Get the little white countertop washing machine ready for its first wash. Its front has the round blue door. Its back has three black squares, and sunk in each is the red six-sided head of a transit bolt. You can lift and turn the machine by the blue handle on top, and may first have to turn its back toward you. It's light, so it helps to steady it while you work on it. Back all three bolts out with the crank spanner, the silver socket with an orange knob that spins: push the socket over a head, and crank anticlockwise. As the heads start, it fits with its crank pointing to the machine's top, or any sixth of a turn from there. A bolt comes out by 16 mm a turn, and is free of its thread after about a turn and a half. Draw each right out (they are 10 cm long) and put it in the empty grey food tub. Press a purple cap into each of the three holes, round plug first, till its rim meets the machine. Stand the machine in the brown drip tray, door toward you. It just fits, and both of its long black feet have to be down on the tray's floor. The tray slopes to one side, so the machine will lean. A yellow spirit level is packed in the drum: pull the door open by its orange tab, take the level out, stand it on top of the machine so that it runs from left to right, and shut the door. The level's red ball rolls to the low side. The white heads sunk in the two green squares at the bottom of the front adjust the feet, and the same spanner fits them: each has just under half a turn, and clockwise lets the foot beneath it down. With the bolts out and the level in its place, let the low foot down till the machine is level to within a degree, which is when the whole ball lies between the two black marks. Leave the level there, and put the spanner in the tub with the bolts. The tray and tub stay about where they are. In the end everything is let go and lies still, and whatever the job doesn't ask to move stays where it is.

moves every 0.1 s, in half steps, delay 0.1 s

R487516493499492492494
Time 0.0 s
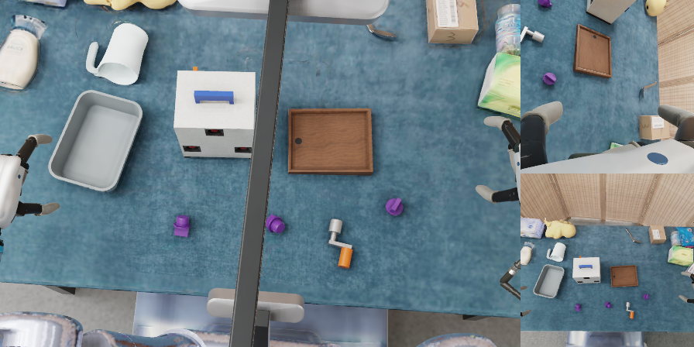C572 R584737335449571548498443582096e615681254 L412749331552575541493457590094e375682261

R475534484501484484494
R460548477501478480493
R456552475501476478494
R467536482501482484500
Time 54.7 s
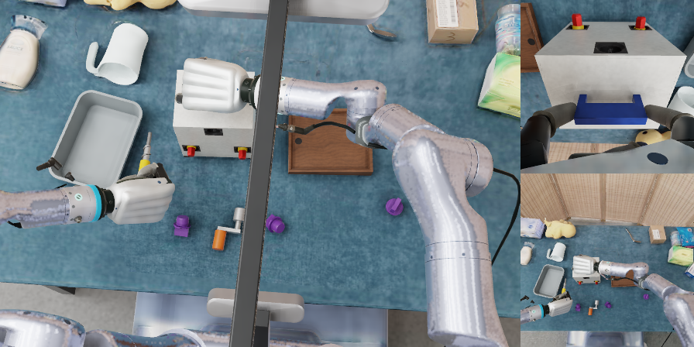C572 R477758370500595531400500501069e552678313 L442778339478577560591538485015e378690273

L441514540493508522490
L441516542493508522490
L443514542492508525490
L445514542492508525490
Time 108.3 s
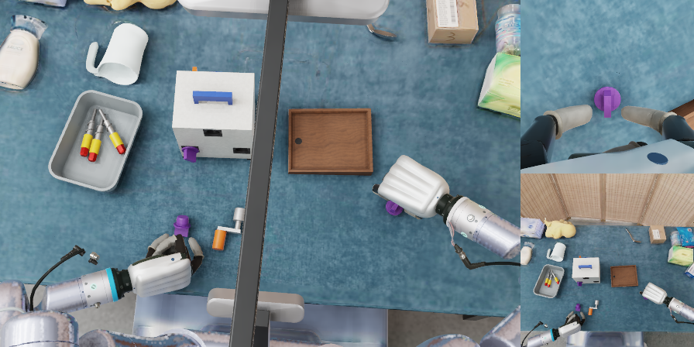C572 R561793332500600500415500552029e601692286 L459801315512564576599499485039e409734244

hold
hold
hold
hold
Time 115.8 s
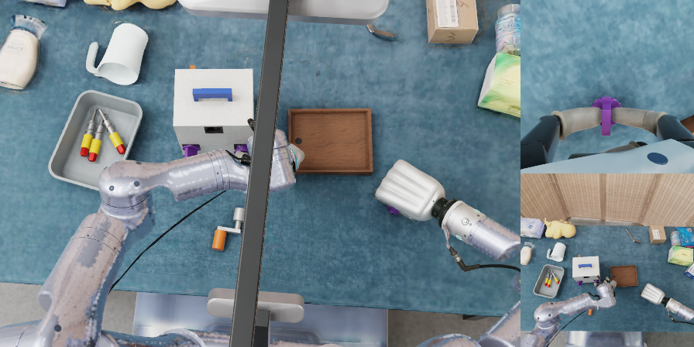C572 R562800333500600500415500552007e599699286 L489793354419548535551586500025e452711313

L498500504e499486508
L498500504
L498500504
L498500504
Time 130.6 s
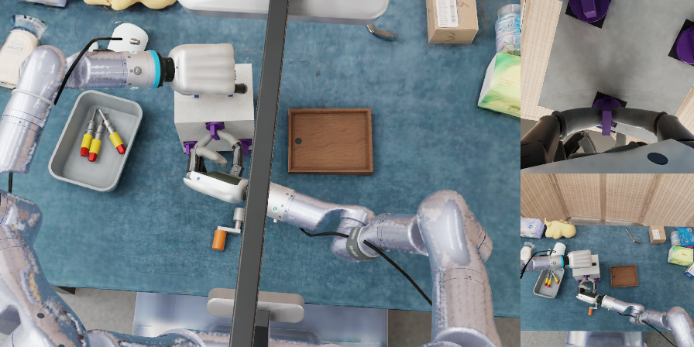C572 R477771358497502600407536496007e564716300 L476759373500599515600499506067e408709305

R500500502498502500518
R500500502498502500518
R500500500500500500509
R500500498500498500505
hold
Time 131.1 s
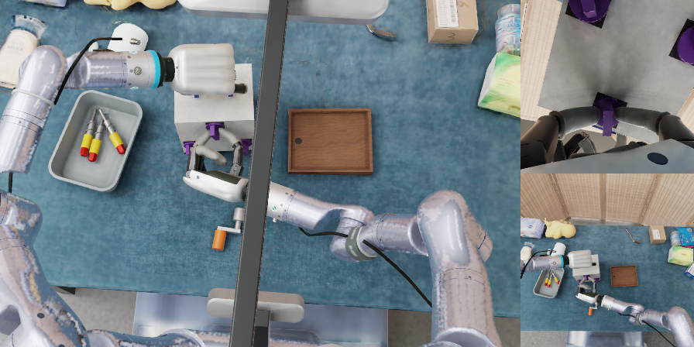C572 R477771358497503600407535496014e564716300 L476759373500599515600499506067e408709305

hold
hold
R504500470500502500500
R506498439498502502500
R505504456494502502500
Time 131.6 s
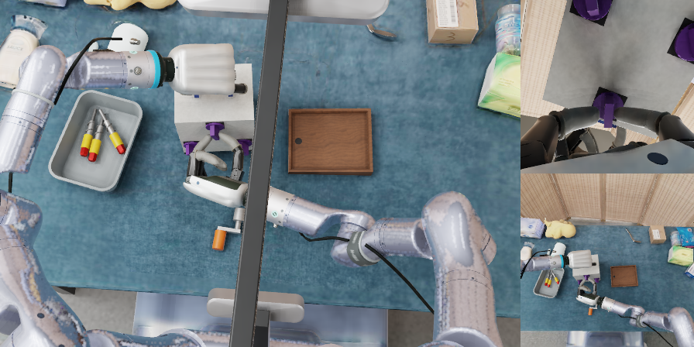C572 R477771352497502600407536496015e567717298 L476759373500599515600499506067e408709305

R525498480489514511509
R543490483481524519509
R549488483478526524512
R550488493479528521510
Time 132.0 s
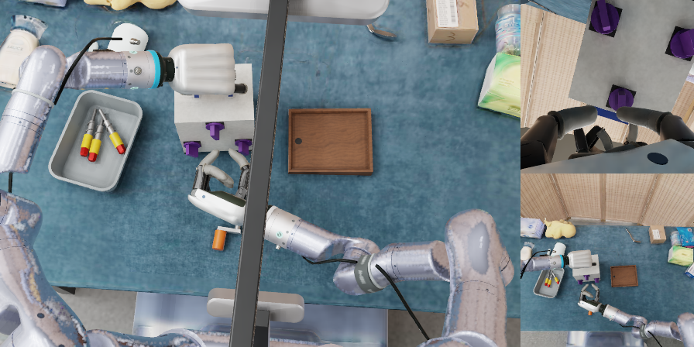C572 R483769347508512599403525505023e574721291 L476759373500599515600499506067e408709305

R552488503479528521511
R548488505478528524508
R551488511479528521514
R551488515479528521513
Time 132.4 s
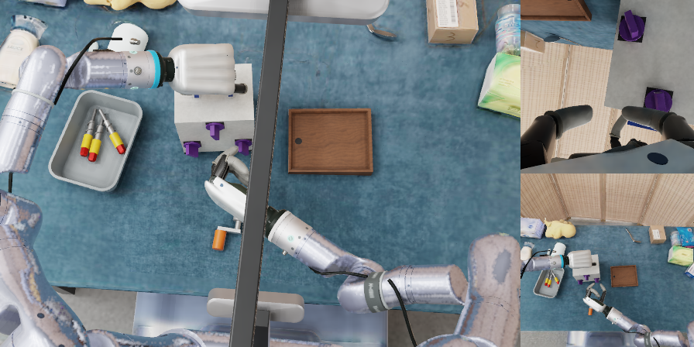C572 R493766348524529593403513521034e580723284 L476759373500599515600499506067e408709305

R551488519479528521513e515502485
R549488519479528521509e511500489
R549490521481528521511
R547490521482528523510
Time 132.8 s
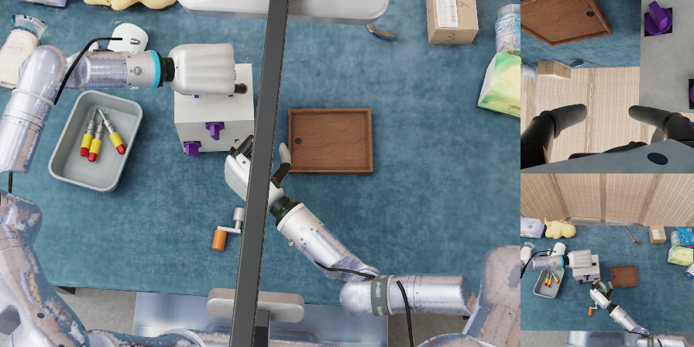C572 R502764351535545582408503538045e583724280 L476759373500599515600499506067e408709305

R545490521480528523517
R541490519480526523514
R539492519480526523513
R537492520480526523510e501494508
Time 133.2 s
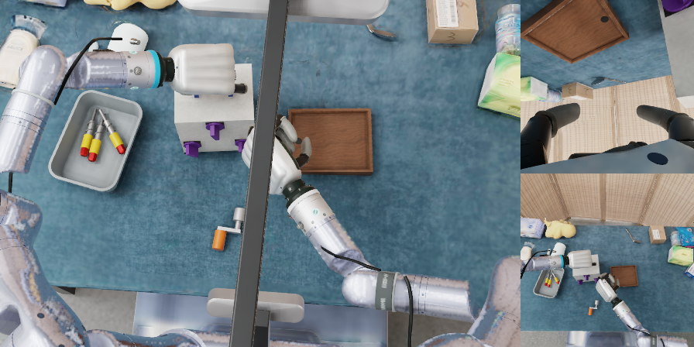C572 R511762356541562567417495555061e585725278 L476759373500599515600499506067e408709305

R533490518480528523516e495492516
R529488518481526521514
R523490516479526521513
R519490517479526521509
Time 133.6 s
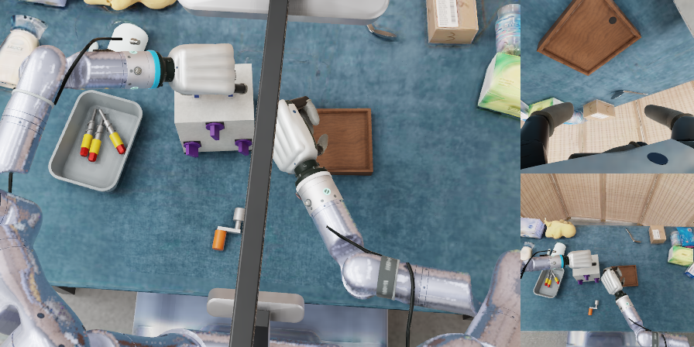C572 R518760359542576549430493571075e583724281 L476759373500599515600499506067e408709305

R515488517480528523512
R515490519479528521510e476488538
R513490517481526519507e479480542
R515490517483522515500
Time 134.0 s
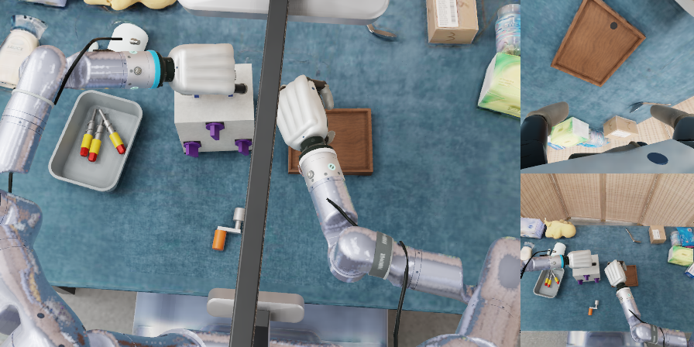C572 R521758363537588530445495584084e579723285 L476759373500599515600499506067e408709305

R511492513487518513500
R511496511491514511500
R511498509491512511500e497482520
R511498509491510511500e499478522
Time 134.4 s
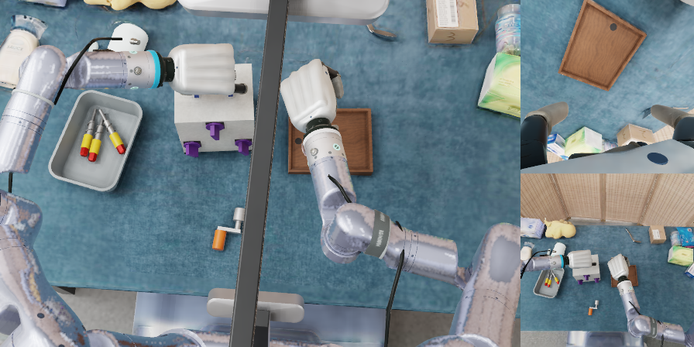C572 R523757365531593518455497589084e577721290 L476759373500599515600499506067e408709305

R515494513492510507500
R513496511492512507500
R506498506494506504500
hold
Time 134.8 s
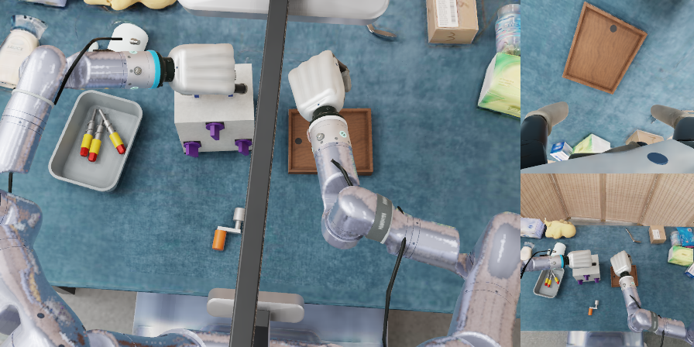C572 R525756367529595512460500592084e577718292 L476759373500599515600499506067e408709305

hold
hold
hold
L500488496500494500490
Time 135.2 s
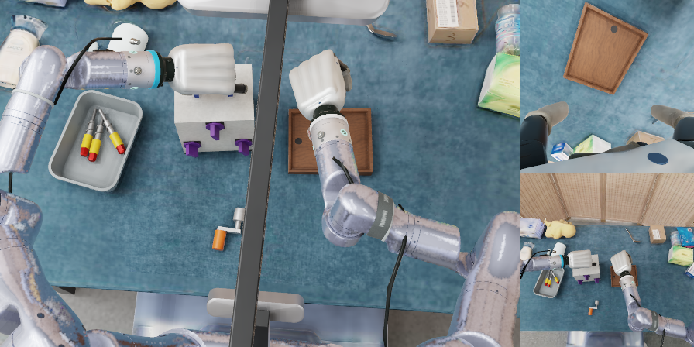C572 R525756367529595512460500592084e577718293 L476759373500599515600499506067e407710304

L497474492500486500490
L496474494502474500490
L496476500506464500490
L496482502508462499490
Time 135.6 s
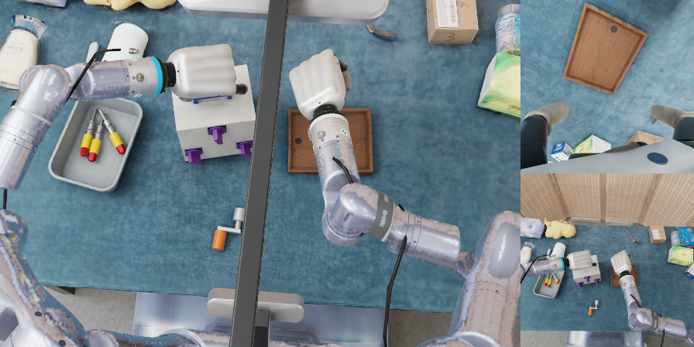C572 R525756367528595512460500592084e577718293 L476757370497599511597501524067e401710299

L494484504508462501490
L496484506508462501490
L497484508510464501490
L497484510512466503490
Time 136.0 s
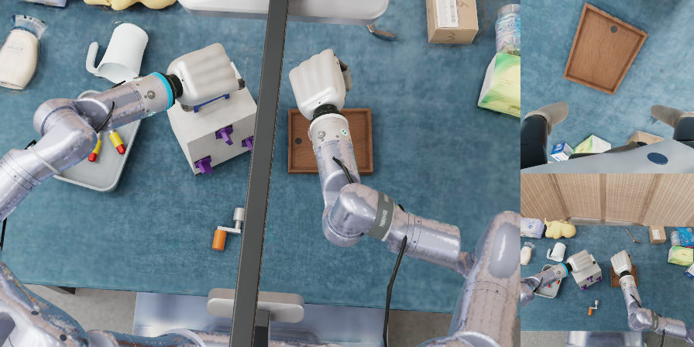C572 R525756367528595512460500592084e577718293 L475757369494599508586501551067e398712294

L499486508510464503490
L500486506508462503490
L498486506508462501490
L500486504506462500490
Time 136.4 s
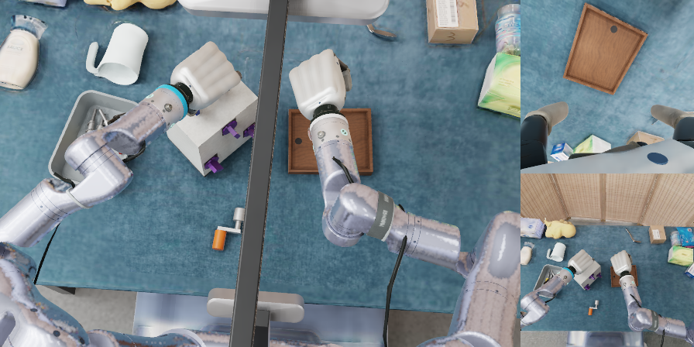C572 R525756367528595512460500592084e577718293 L474757369489599509568501573067e408724291

L502486504504462500490
L502484504506462500490
L500484504506462502490e554508522
L500486502504462502490e548494533
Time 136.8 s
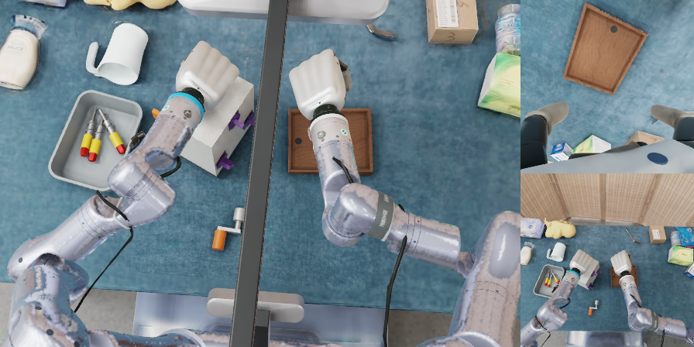C572 R525756367528595512460500592084e577718293 L475757369488599505544501590067e422731291

L498488502504464504490
L494490500504462502490
L498492498504462500490e556488528
L496492498504460502490e550478535
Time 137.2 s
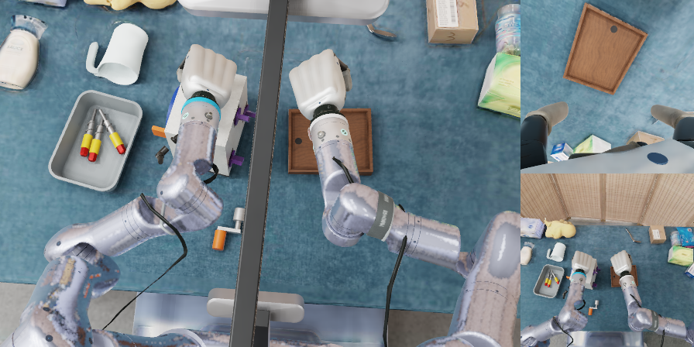C572 R525756367528595512460500592084e577718293 L474757367487599502517501598067e434730296

L492492497504462504490
L492494495504464502490
L493498492502470502490
L494494498504482502490
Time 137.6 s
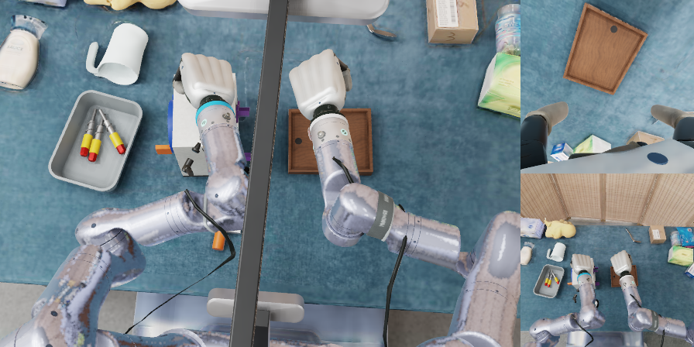C572 R525756367528595512460500592084e577718293 L473758365485599498492501600067e443727301

L494496504504490500490
L496502504504494500490e493480522
L498504504e492476525
L494506504500498504490
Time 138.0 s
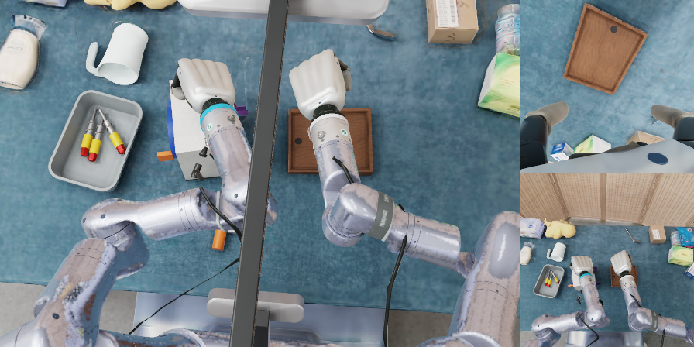C572 R525756367528595512460500592084e577718293 L473759365485599499487499599067e445725303

L494504502500496502529
L494504500500498500529
L496504500498498500520
L498500500500500500506
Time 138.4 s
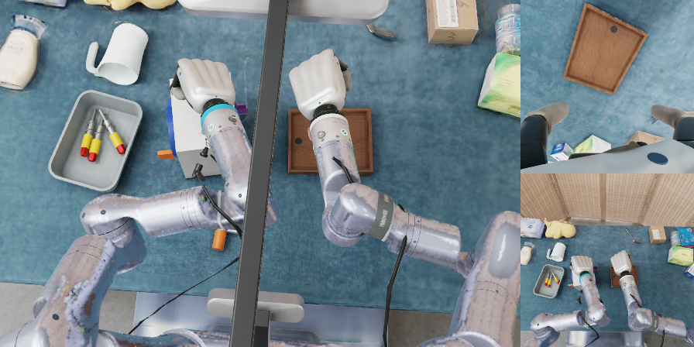C572 R525756367528595512460500592084e577718293 L472759365484599499486499599084e445724304

hold
hold
hold
hold
